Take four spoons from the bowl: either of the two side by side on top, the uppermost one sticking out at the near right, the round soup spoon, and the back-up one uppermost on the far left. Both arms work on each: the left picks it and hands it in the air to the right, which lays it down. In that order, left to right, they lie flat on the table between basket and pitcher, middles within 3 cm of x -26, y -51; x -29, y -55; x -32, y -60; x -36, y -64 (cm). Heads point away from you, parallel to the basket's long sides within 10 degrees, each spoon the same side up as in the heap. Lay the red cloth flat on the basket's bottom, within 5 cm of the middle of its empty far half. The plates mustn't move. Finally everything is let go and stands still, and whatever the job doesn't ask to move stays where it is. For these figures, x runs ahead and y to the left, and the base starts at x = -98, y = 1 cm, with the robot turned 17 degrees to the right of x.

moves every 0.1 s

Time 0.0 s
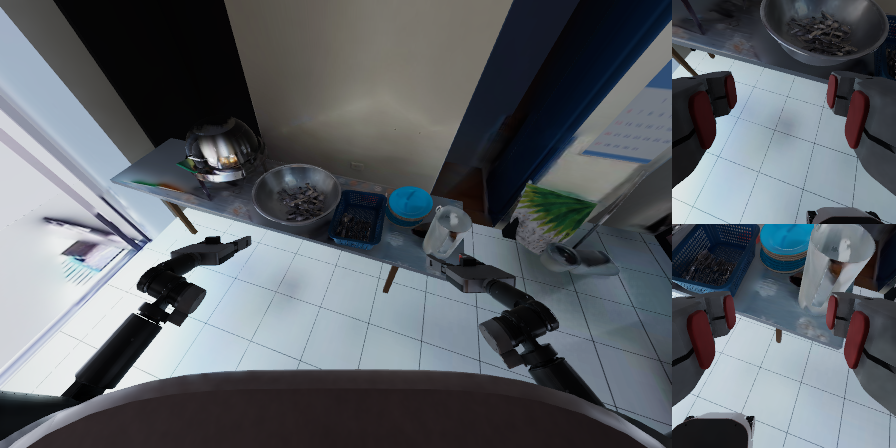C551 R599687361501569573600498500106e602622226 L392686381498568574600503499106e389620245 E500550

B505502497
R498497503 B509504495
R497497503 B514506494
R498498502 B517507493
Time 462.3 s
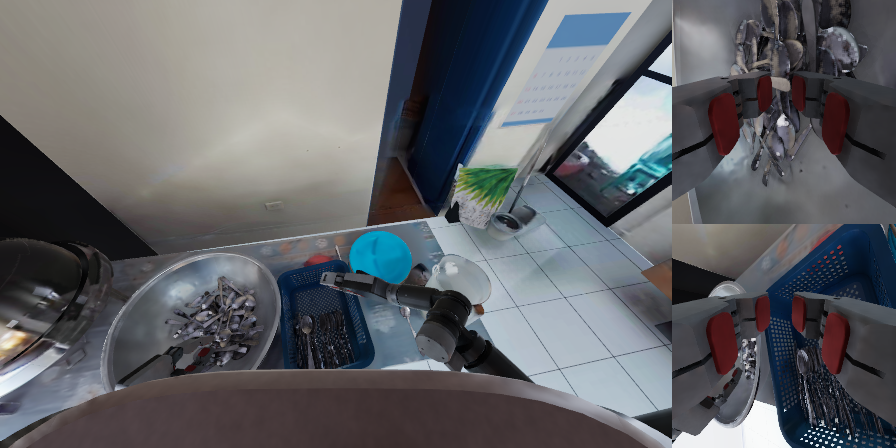C550 R495679337436565542571570499031e591623242 L392717295519568571503572430029e387601184 E500550

L500502501
L500502501
R500500500500500500505 L500503501500500500506
L500503500
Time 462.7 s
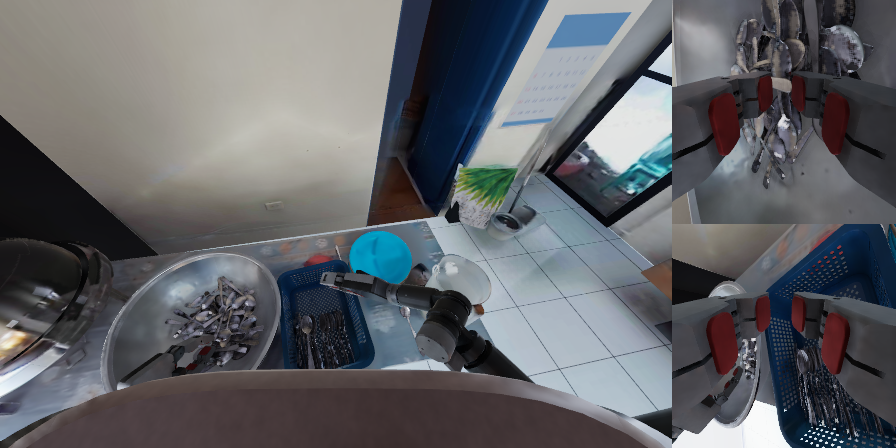C550 R495679337436565542571571499027e591623242 L392717297519567571503572431024e387603185 E500550

hold
L500501500500500500506
L500503500
L500502501
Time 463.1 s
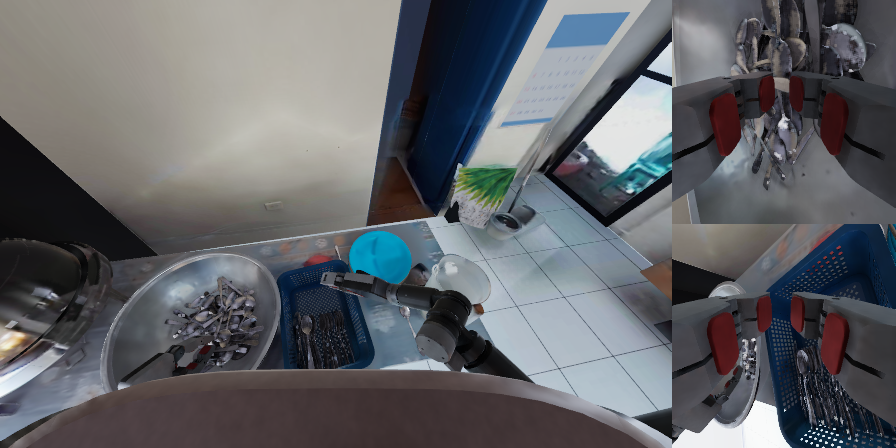C550 R495679337436565542571571499025e591623242 L391718297519567572503572431022e388603186 E500550

L500502499
R500499500500500500505 L500501500500500500506
L500501500
L500501501
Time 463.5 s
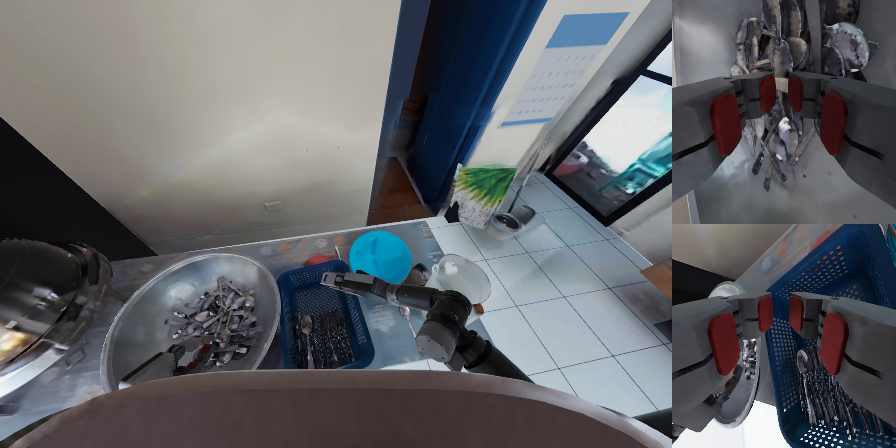C550 R495679337436565542571571499025e591623242 L391718298519567572503573431022e388604186 E500550

L500502500
R499500500500500500505 L500501500500500500506
L500501499
L500500500500500500500
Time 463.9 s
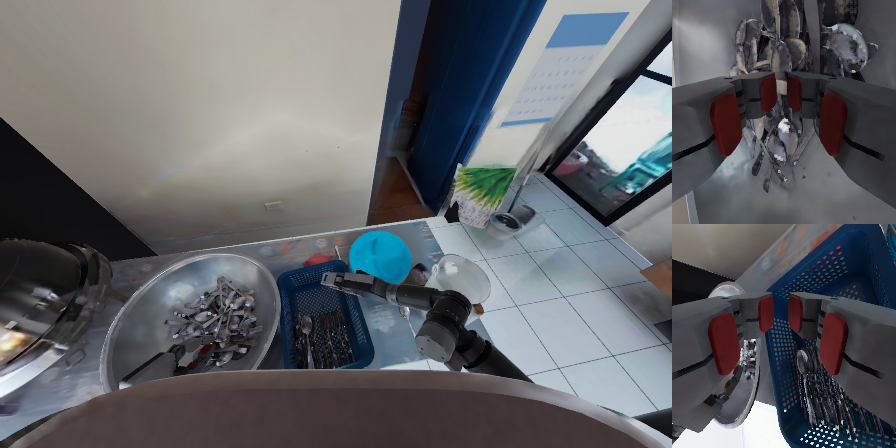C550 R494679337436565542571571499027e590623242 L392718298519567572503573431024e388603186 E500550

L500500500500500500505
L499497496
L500495499
Le499499499
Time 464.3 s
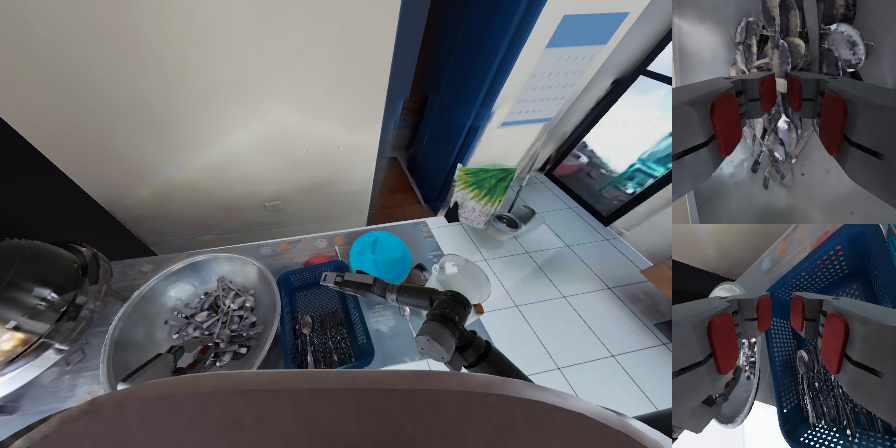C550 R494679337436565542571571499029e590623242 L391718297519568571503572431025e387603186 E500550

L500500500500500500507
hold
hold
R500499500500499500505 L500499500500500500505
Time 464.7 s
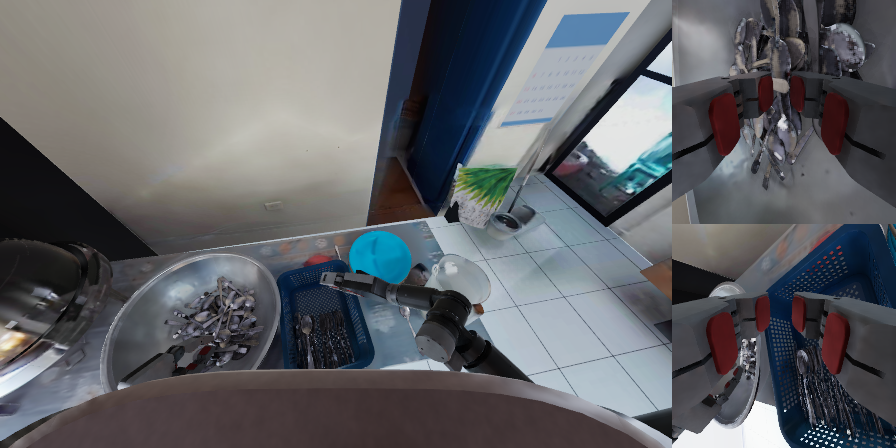C550 R494679336436565542571571499030e590623242 L391718297519568571503572431027e387603186 E500550

hold
hold
hold
L500499499500500500507
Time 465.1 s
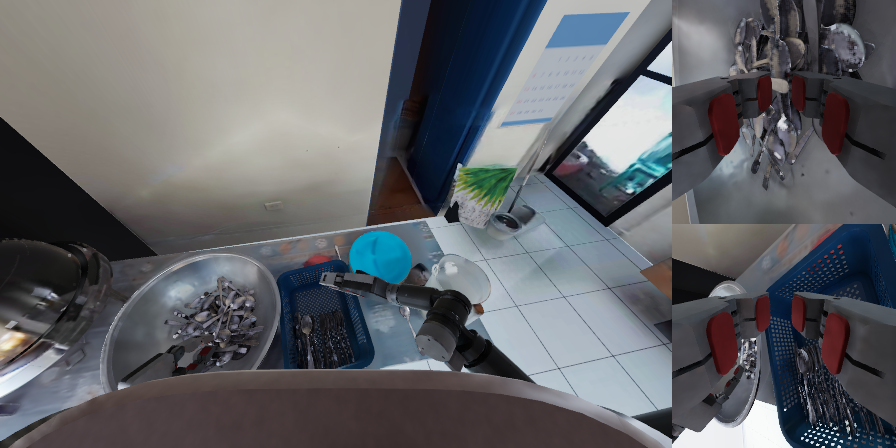C550 R494679336436565542571571499030e591623242 L391718297519568571503572431028e387603186 E500550

hold
hold
hold
L500500500500500500506
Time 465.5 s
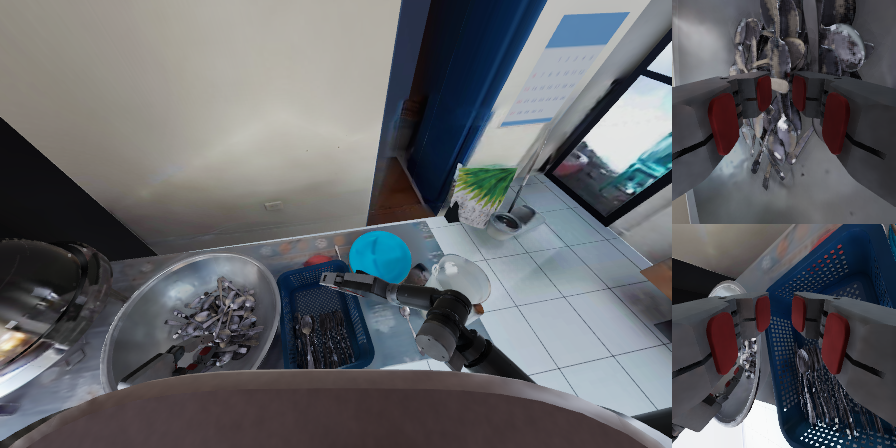C550 R494679336436565541571571499027e591623242 L391718297519568571503572431029e387603186 E500550

hold
hold
R500500500500500500505
L499499500500500500506
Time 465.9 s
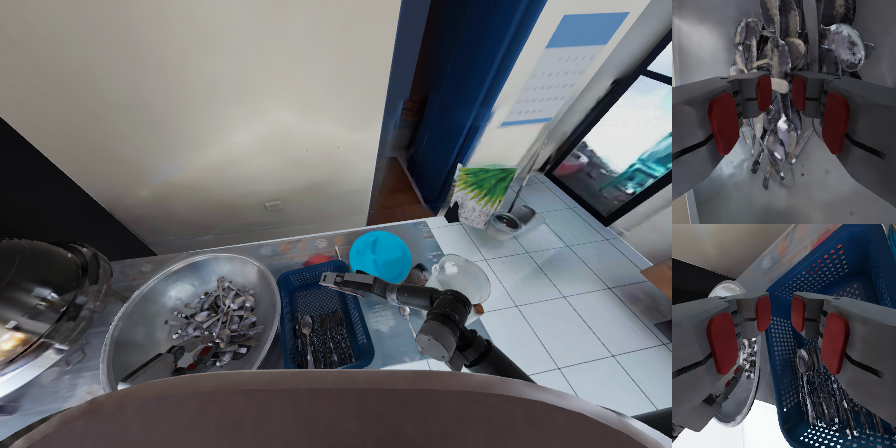C550 R494679336436565541571571499026e591623242 L391718297519568571503572431027e387603186 E500550

hold
R500499500500500500505
R500499500 L500500500500500500507
hold
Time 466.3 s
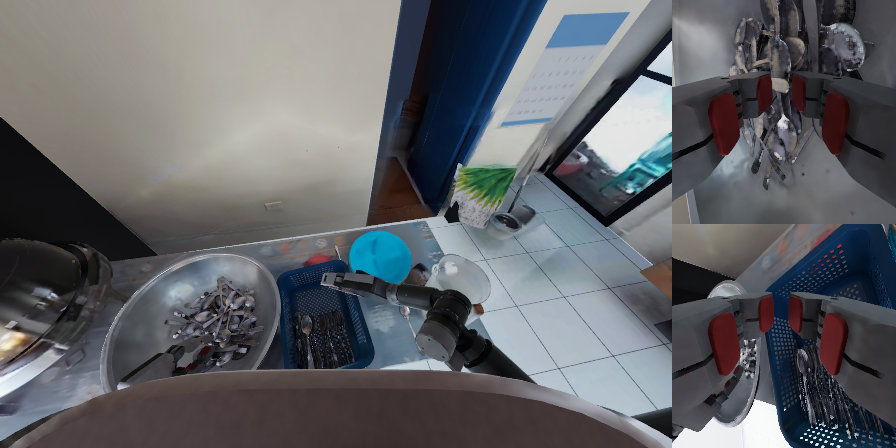C550 R494679336436565541571571499026e591623242 L391718297519568571503572431025e387603186 E500550

hold
L500499499500500500505
L500499499500500500505
hold
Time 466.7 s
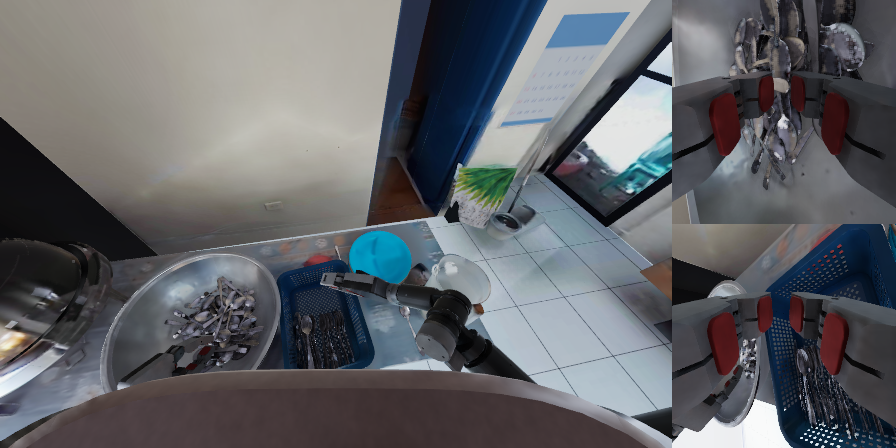C550 R494679336436565541571571499028e591623242 L391718297519568571503572431022e387603186 E500550

R500500500500500500505
L500500500500500500507
hold
hold
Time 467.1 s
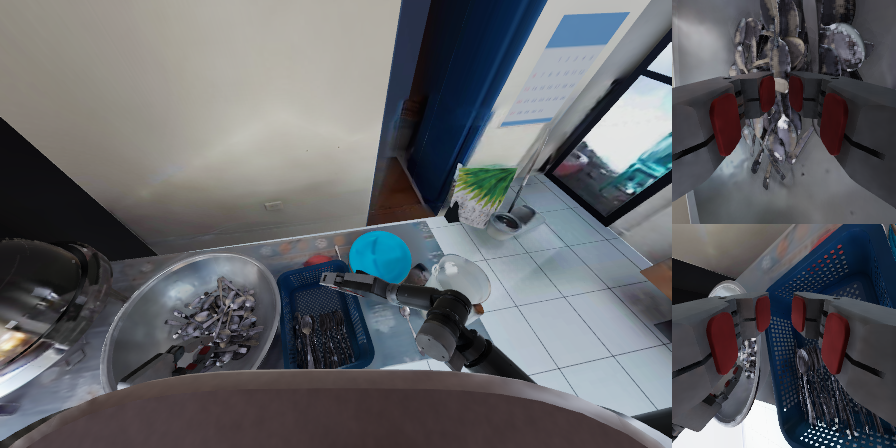C550 R494679336436565541571571499030e591623242 L391718297519568571503572431023e387603186 E500550

hold
L500500500500500500507
hold
hold
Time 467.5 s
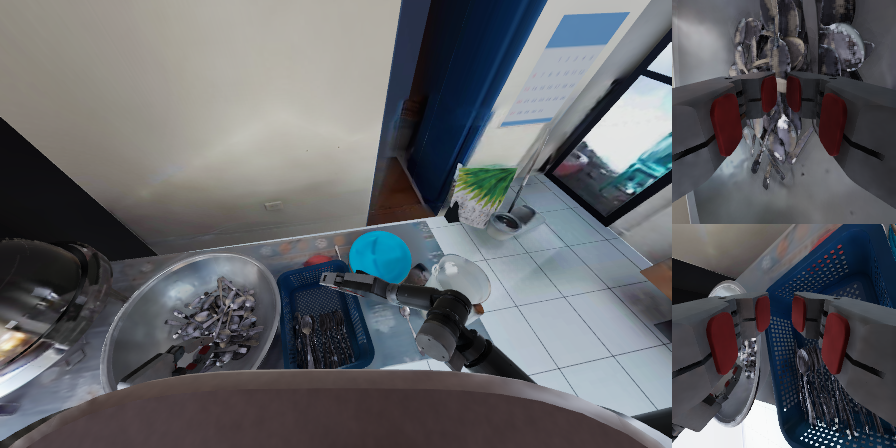C550 R494679336436565541571571499028e591623242 L391718297519568571503572431024e387603186 E500550

L500499499500500500507
hold
hold
hold
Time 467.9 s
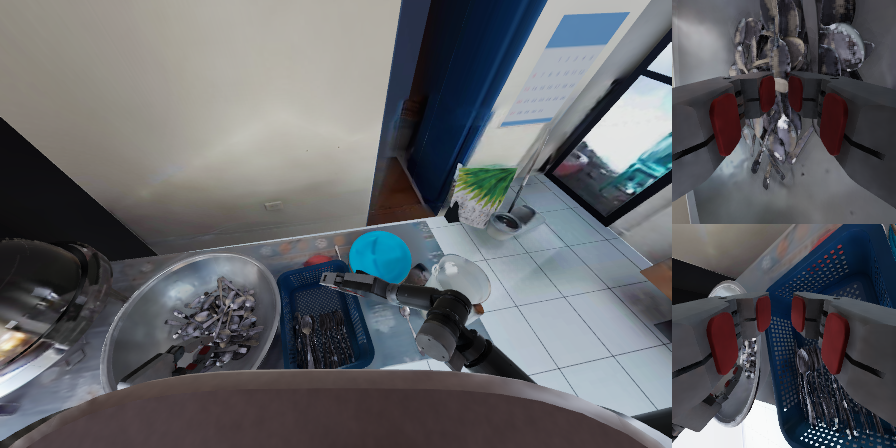C550 R494679336436565541571571499026e591623242 L391718297519568571503572431026e387603186 E500550

L499500500500500500506
hold
L500498500495500501500
L500498499491501502505
